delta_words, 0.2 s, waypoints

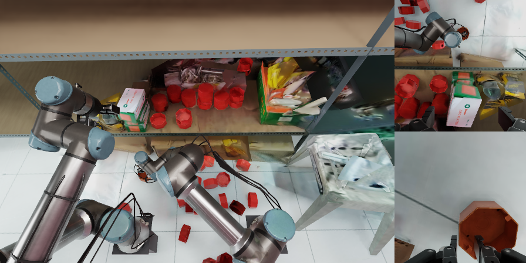R -377 1351 617, -10 97 20, -88 0 -48, 27. L -386 644 539, -1 88 48, -100 -1 -1, 87. Camera 1424, -2 82 57, 100 3 0

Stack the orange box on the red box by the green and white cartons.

R right 1 down 3 near 1 tipaway 0
